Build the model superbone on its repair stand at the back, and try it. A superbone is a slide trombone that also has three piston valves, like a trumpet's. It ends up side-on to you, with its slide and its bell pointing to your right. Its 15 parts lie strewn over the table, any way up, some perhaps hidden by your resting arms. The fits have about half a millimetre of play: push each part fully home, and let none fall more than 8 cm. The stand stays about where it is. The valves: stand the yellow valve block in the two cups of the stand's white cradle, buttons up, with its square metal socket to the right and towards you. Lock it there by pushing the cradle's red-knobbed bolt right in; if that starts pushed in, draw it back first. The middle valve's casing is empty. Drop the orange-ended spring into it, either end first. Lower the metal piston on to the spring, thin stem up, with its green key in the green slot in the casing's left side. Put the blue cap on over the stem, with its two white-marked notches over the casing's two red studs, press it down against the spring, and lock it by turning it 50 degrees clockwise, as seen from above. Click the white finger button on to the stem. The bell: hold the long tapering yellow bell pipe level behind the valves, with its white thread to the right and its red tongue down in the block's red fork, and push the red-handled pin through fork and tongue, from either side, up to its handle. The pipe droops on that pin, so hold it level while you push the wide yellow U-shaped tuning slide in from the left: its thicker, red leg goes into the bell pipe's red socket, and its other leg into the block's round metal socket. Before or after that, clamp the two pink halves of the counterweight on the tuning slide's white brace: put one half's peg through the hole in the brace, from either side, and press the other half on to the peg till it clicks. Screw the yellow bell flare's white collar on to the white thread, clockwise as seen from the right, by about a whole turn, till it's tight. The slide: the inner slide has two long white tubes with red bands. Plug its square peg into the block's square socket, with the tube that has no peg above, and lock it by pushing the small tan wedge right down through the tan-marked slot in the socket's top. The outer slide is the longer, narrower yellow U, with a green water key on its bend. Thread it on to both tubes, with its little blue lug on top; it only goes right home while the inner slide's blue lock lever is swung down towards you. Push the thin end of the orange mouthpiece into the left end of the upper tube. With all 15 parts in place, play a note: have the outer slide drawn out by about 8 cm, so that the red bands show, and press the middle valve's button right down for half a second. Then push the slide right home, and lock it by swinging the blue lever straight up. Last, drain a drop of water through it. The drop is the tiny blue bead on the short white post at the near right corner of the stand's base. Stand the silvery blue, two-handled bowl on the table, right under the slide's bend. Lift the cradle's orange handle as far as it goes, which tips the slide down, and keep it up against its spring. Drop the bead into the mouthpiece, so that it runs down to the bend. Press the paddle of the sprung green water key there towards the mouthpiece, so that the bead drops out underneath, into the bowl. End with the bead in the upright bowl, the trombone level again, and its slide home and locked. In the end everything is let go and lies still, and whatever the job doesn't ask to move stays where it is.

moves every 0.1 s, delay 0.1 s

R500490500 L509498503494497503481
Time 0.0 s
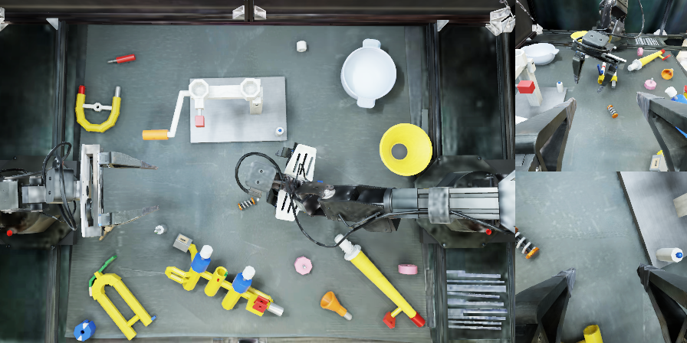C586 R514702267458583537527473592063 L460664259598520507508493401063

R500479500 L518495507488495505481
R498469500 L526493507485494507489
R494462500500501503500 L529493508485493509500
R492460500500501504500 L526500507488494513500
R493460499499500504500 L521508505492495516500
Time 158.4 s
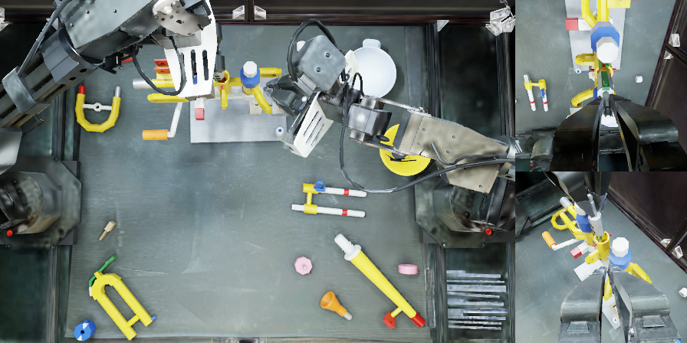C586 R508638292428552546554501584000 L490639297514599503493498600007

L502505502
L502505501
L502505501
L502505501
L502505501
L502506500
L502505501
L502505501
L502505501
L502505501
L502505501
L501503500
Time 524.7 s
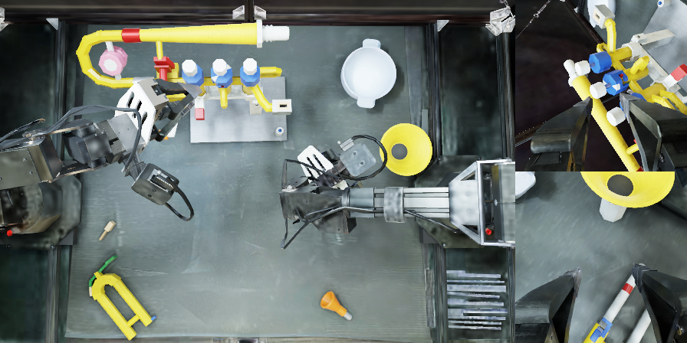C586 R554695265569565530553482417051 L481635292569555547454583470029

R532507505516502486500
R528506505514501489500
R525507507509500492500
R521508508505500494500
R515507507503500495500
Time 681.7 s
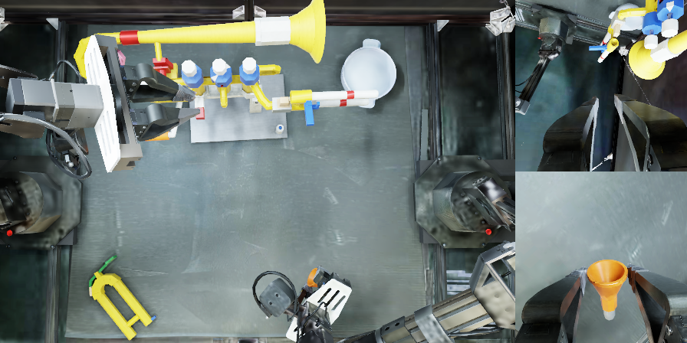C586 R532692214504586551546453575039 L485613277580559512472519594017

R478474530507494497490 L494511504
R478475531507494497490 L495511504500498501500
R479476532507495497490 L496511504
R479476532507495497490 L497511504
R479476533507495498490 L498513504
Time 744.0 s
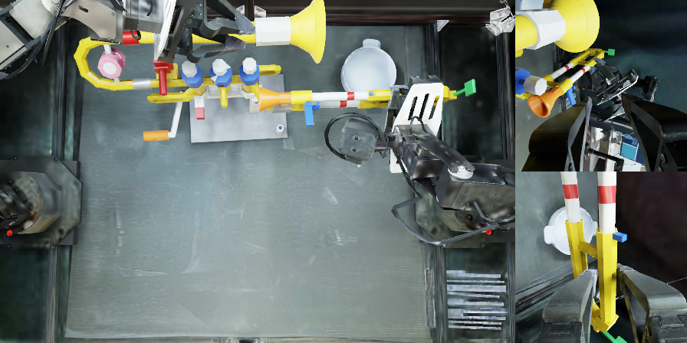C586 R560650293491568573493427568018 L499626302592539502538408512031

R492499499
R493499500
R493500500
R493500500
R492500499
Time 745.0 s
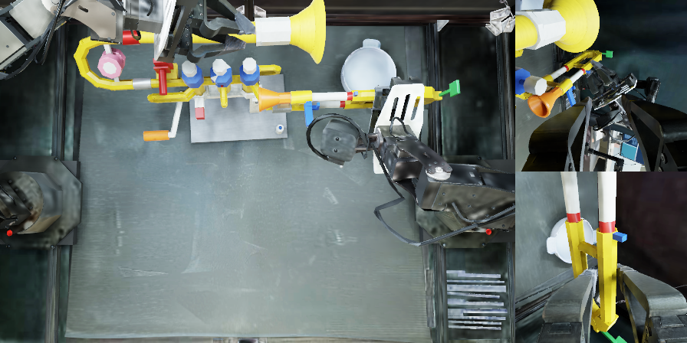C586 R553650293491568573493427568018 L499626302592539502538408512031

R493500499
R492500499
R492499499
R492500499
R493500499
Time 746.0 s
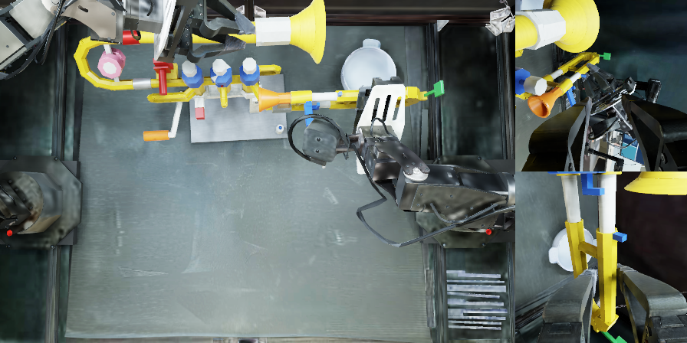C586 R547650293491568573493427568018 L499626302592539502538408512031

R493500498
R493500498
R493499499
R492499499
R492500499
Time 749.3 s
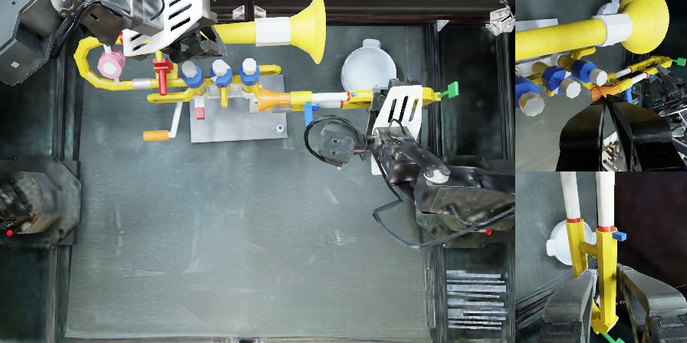C586 R553649293490567573493426567018 L488634301561579506579439505000

R515502501 L494508498503501513500
R512502501 L496508499502500509500
R512502502 L498509499501500507500
R510502502 L501509499501500504500
R510502502 L501509499
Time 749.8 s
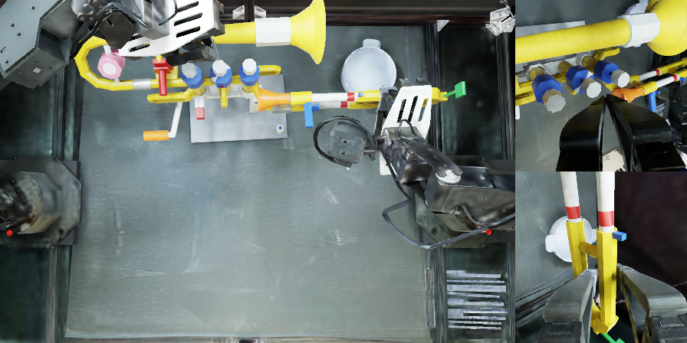C586 R556649293489567573493426567018 L484638301547588508588452503000

R509502501 L502507498
R509502501 L501510498
R509502501 L501510498
R508502502 L501509497
R508502501 L501508497
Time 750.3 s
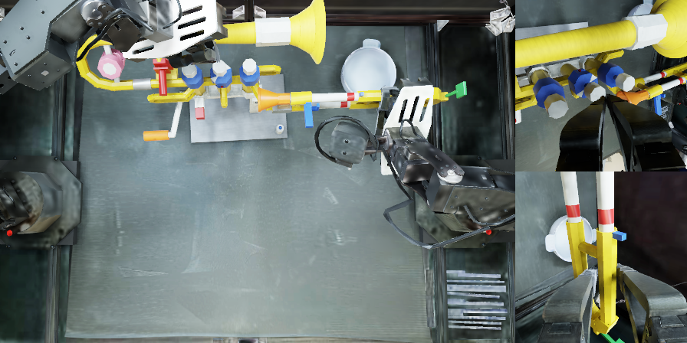C586 R556649293489567573493426567018 L485640301547588509588453503000

R508502501 L500505497
R507502501 L500503497
R507503502 L500501497
R507503501 L500501497
R507503501 L500501497
R507503501 L500501497
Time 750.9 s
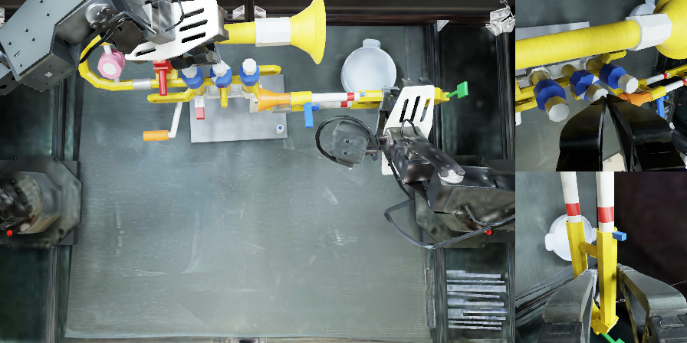C586 R556649293490567573494426567018 L485642301547588508588453503000

R507502502 L500499498
R507502502
R506502501
R506502502
R506502502
R506502501 L500499498
R506502502
R506502502
R506503502
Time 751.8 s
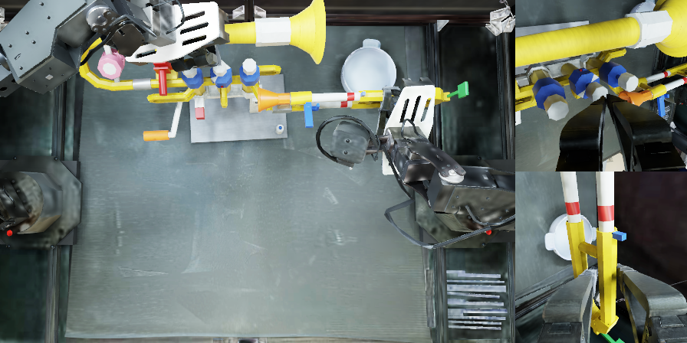C586 R557649293490567573494426567018 L485642300547588508588453503000

R506502502
R506502502
R506502502
R506502502
R506502502
R505502501
R503502500
R502501500
hold
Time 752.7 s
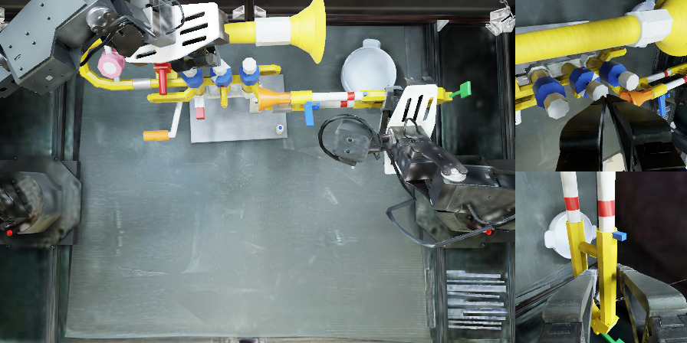C586 R558649293491567573493426567018 L485642300546588508588453503000

hold
L500504501
L500509501
L500512500
L500512500
L500513499
L500516499
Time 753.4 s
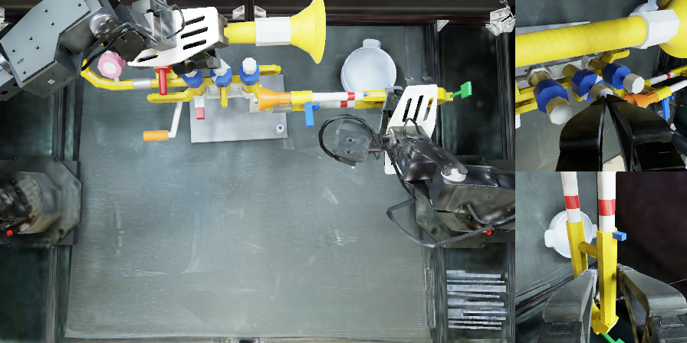C586 R558650293491568573493426567018 L485645300547588509588452503000

L500513500
L500514500
L500516499
L500515500
L500516500
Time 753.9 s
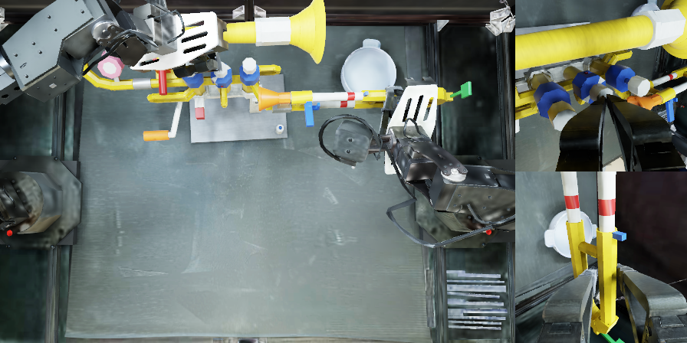C586 R558650293491568573493426567018 L485647300549587510587451503000

L500517500
L500518500
L500520500498501503500
L500518500498501503500
L500518499498500504500
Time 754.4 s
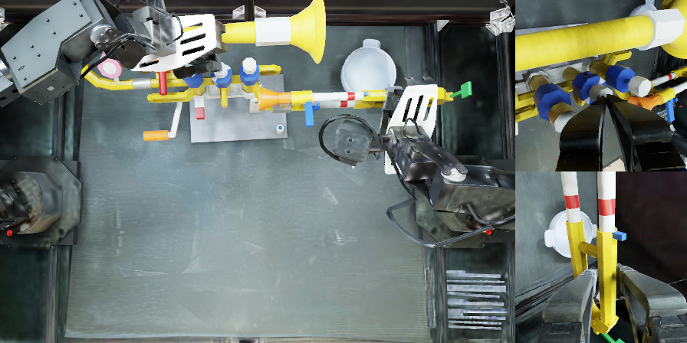C586 R558650293491568573493426567018 L485648300550586511586449502000

L500518499498500504500
L500519499498501505500
L500518499498501505500
L500518499498501505500
L501518499498501504500
L500518500498501504500
L500518500498501504500
L500518499498501505500
L500518499498501505500
L500518500498501504500
L500518500498501504500
L500518500498501504500
L500510499498501504500
L500503500499500503500
L500497501
L501492501499500501500
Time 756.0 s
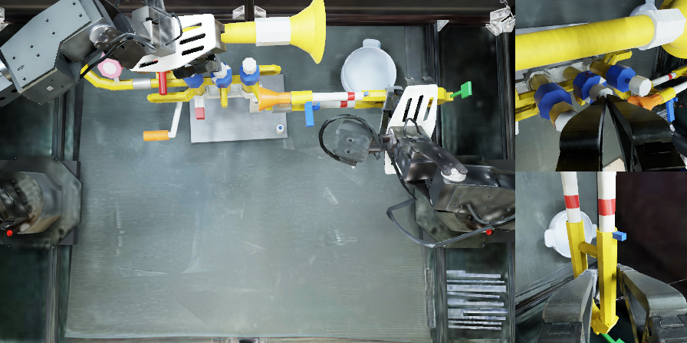C586 R558650293491568573493426567018 L485647300550586511586450503000

R491500500 L502491501
R482500500 L502492502
R475499500 L502493502500500500500
R471498499 L503493503
R470498498 L503494503
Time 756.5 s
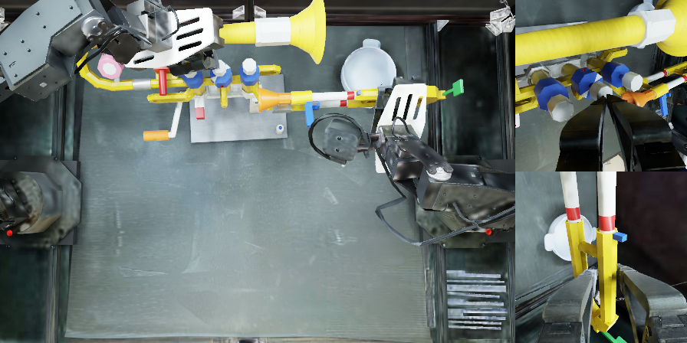C586 R554650293493567573492426567018 L484643300549586510587450503000

R469498498 L503494502
R478498497 L503497502
R480498497499500502490 L503498502
R480498496 L503499502
R482498497 L503500502
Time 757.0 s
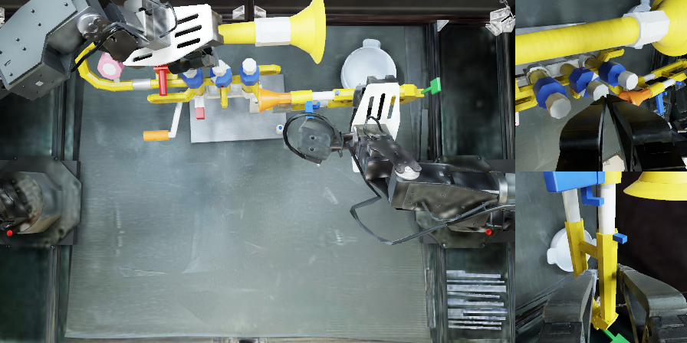C586 R545650294493568573492426567018 L484642300550586510586450503000

R484498497 L503500502
R485498496 L503500502
R486498496 L503500502
R487498497 L503500502
R486498497 L503499502
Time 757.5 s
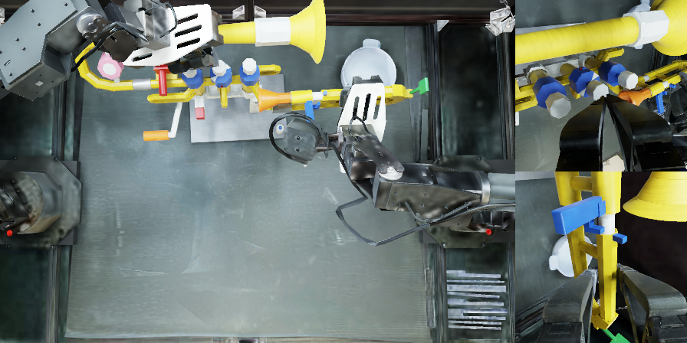C586 R541650293493568573492426567018 L484642300550586510587450503000

R488498497 L503499502
R489498497 L503499502
R491498497 L503499502
R493498497 L503500502
R494498497 L502500502
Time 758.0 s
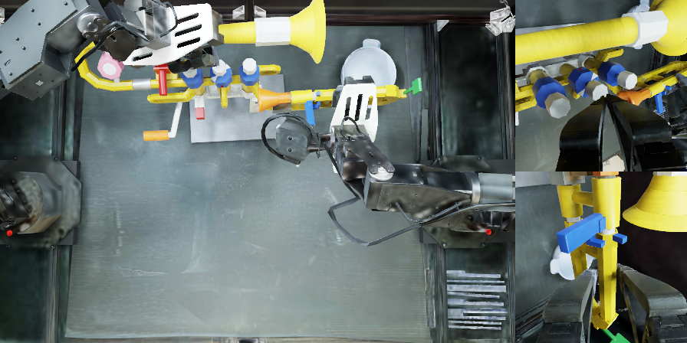C586 R538650293493568573492426567018 L485641300550586510586450503000

R494498497 L502501501
R495498497 L502500501
R495498497
R495498497
R495498497
R495498497
R495498497
R496498498
R498499498
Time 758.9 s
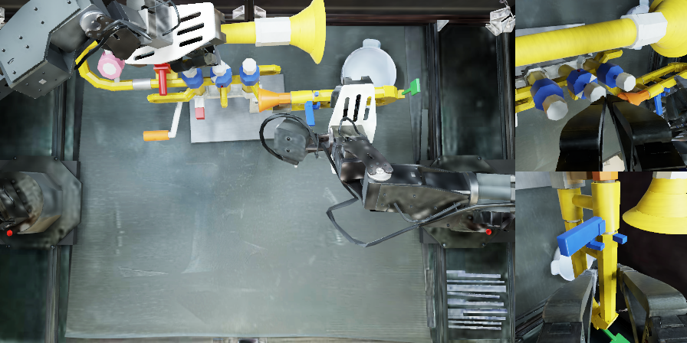C586 R538650293493568573492427567018 L485641300550586510587450503000

R498499498
R498499498
R498499498
R498499498
R498499498
R498499498
R498499498
R498499499
R498499499
R498499499
R498498499
R498498499
R498498499
R499499499500501500490
R501499499
R499500499
R497499499
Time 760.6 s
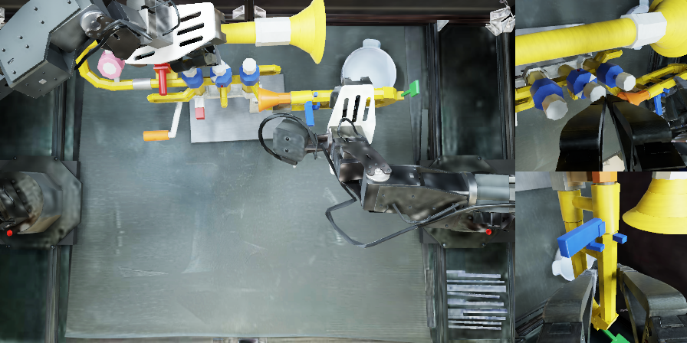C586 R537650293493568573493427568018 L485641300550586510586450503000

R495499499
R494499500
R494500500
R500500500500500500490
hold
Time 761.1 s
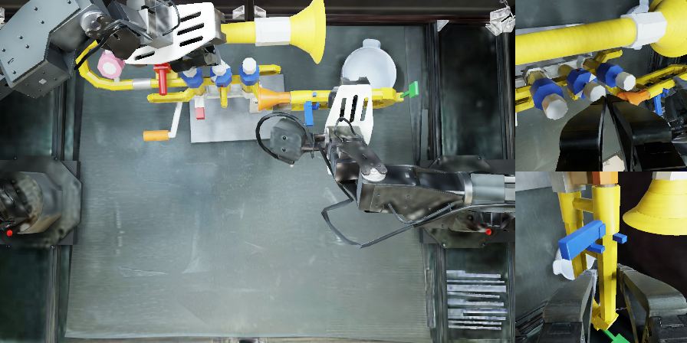C586 R537650293495568573494427568018 L485641300550586510586450503000

R501500500
R501499500
R502499500
R502499500
R502499500500500500514
R502499500500500500514
R502499500500500500512
R503499502
R504499503
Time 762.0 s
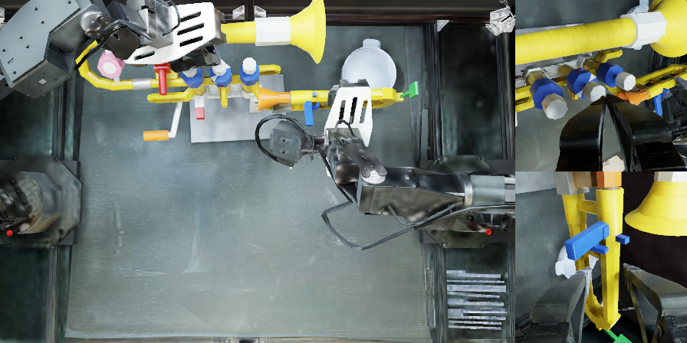C586 R536650292494569573494427568031 L485641300550586510586450503000

R504498503
R505498503
R504491496
R504484488
R503477484501499500525
R502474483501498500525
R494472485500496502514
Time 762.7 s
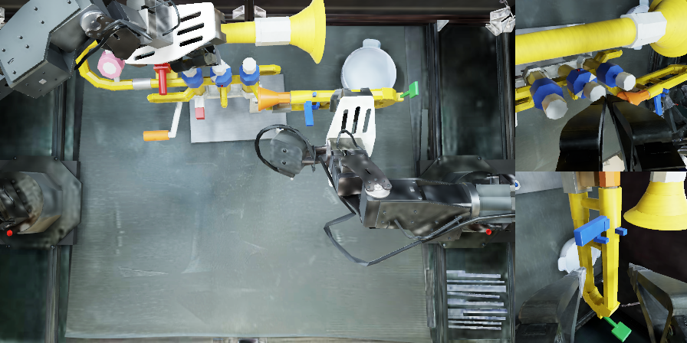C586 R536645287493568573494427568048 L485641300550586510586450503000

R487471487499494504500
R476476490499493506500
R469482493500492506500
R470489496500493504500
R467496498500493503500
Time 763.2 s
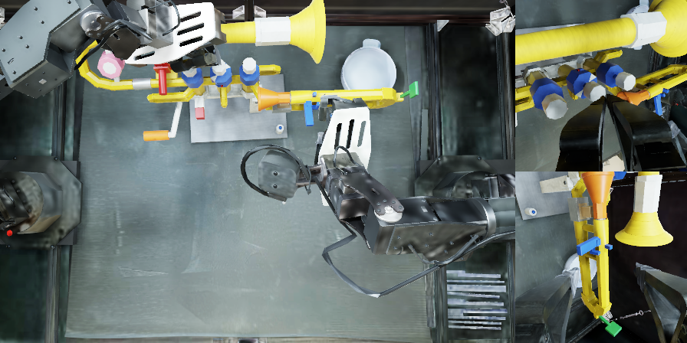C586 R525635280479568570494428569056 L485641300550586510586450503000

R464500501500493503500
R470502502500495502500
R475505506500496502500
R479507509501497501500
R485506510
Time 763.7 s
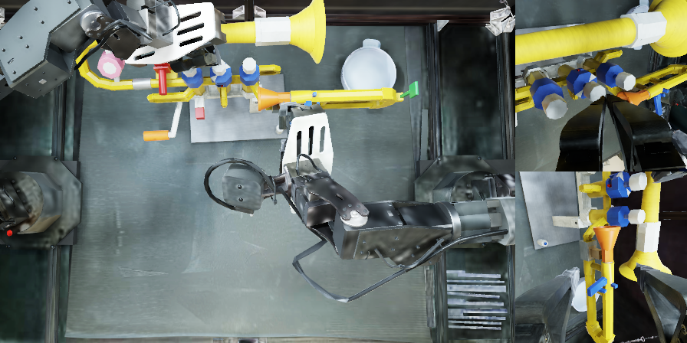C586 R512637278470568567492428569056 L485641300550586510586450503000

R492506515
R496506518501500500500
R498505518
R501506517
R503508515
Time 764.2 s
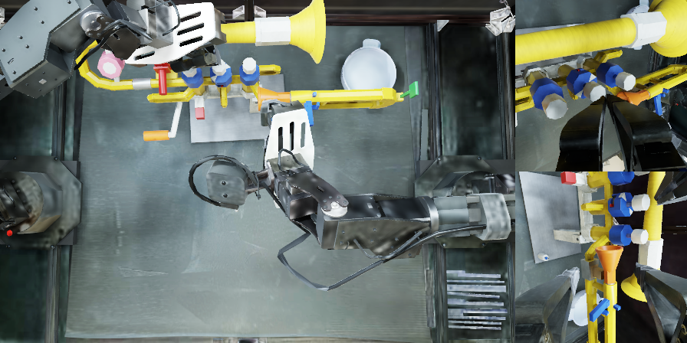C586 R507640280467567566493428569056 L485641300550586510586450503000

R504509514501501497500
R504508514501502497500
R504508514501502497500
R505507514501501497500
R505506514
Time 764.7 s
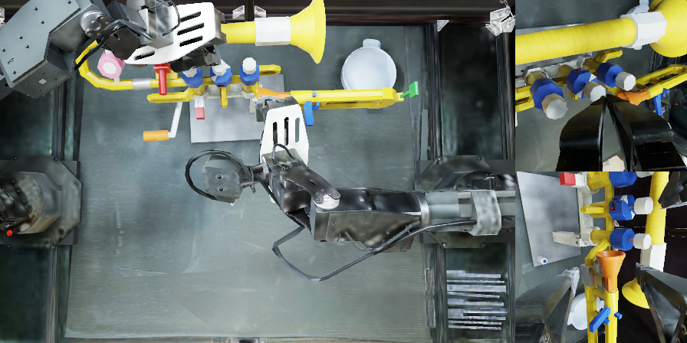C586 R506642282467567566493428569056 L485641300550586510586450503000

R506505512
R507505510501501497500
R507504510501501497500
R507503510501501497500
R506503509
R507503509501501497500
R507503509
R507502509
R507502510
R507503509
R507502509
R507502509
R507502510
R507503509
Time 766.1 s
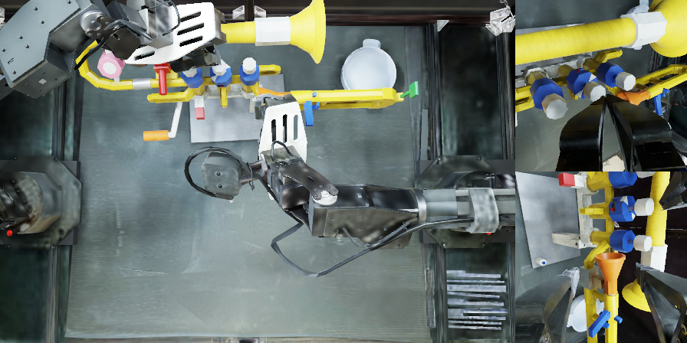C586 R506643283467567566492428569056 L485641300550586510586450503000

R506502508
R504501505
R503500503
R503499503
R503499503
R503499503
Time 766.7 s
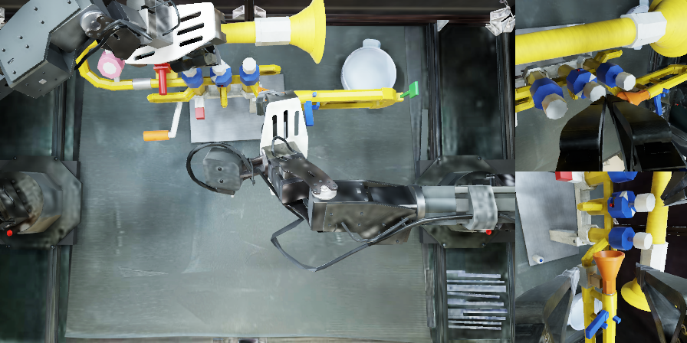C586 R507643284469568567492428569056 L485641300550586510586450503000

R503500503
R503500503
R502499502
R502499502
R502499502
R501502508500501500500
R500506513
R500506512
R499508511499501500500
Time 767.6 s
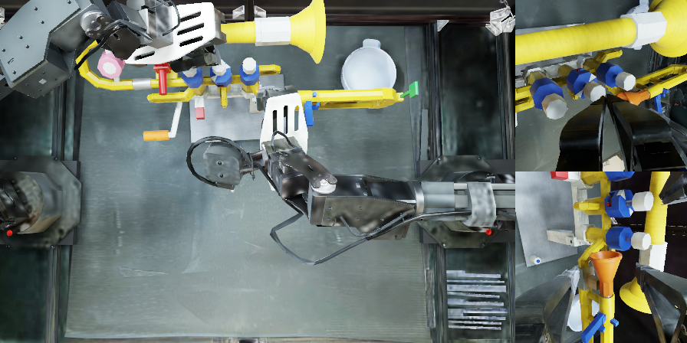C586 R507644287469568567493428569056 L485641300550586510586450503000

R498509509
R499507508
R499506507
R499507506
R499507505
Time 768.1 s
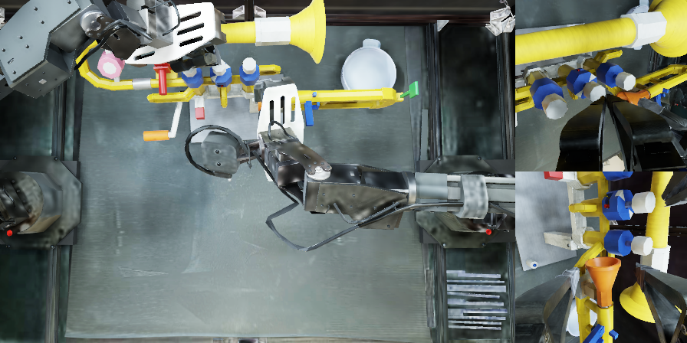C586 R505647290469568567493429570056 L485641300550586510586450503000

R500506505
R500506505
R500505505
R500504505
R500503503
